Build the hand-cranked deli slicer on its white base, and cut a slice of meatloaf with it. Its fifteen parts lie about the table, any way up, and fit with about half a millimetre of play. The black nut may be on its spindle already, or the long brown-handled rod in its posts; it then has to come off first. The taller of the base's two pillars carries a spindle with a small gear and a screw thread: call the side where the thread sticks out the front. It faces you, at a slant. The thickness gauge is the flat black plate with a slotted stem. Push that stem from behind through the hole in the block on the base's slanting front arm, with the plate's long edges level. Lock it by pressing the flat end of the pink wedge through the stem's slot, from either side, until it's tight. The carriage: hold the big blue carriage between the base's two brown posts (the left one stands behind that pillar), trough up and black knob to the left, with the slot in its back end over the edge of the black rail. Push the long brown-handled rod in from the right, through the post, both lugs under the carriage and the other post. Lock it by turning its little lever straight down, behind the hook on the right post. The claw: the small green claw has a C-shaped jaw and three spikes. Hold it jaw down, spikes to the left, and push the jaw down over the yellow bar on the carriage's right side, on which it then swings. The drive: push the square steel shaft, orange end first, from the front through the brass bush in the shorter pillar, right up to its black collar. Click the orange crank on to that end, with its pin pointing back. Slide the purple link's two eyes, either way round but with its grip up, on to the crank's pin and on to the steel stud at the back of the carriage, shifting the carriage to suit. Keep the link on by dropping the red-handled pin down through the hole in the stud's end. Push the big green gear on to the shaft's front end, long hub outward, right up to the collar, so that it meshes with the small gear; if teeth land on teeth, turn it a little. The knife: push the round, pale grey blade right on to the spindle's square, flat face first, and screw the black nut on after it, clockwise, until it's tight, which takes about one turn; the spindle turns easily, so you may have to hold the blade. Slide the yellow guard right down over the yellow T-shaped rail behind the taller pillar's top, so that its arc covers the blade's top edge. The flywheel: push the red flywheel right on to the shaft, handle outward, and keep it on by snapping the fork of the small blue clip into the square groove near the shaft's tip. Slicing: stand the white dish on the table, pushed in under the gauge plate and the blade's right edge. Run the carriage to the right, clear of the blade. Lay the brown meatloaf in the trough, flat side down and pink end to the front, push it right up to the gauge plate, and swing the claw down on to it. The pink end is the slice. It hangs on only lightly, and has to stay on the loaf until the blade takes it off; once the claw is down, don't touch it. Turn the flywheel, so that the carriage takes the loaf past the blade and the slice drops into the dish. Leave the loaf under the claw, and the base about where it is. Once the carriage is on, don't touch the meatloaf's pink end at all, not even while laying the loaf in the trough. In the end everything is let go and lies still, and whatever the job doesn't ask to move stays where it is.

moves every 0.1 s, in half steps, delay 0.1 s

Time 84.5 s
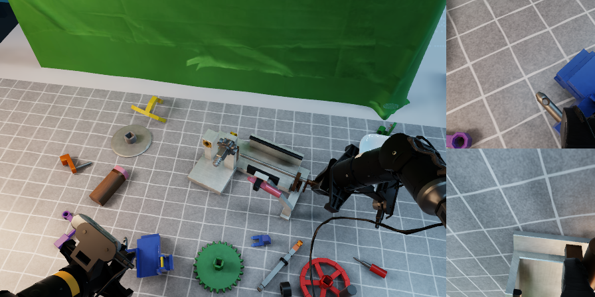C555 R552648334468591527456510411016 L456648298534574558582507443018

R516502487
R516500487
R516500487
R516500485
R516500487
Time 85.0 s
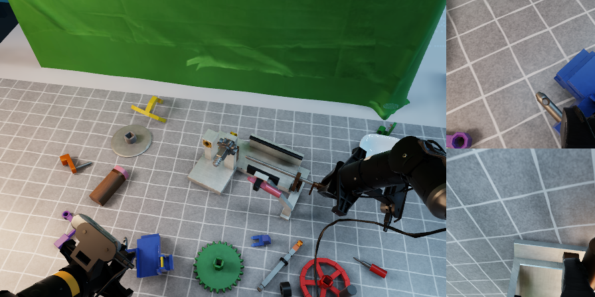C555 R556648332468591527456510411016 L456648298534574558582507443018

R514502487
R514502487
R516500485
R516500485
R516502487
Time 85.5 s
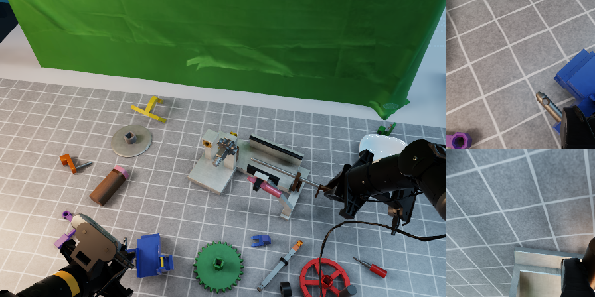C555 R559648330468591527456510411016 L456648298534574558582507443018

R514502487
R516502485
R516500485
R516502485
R514500485
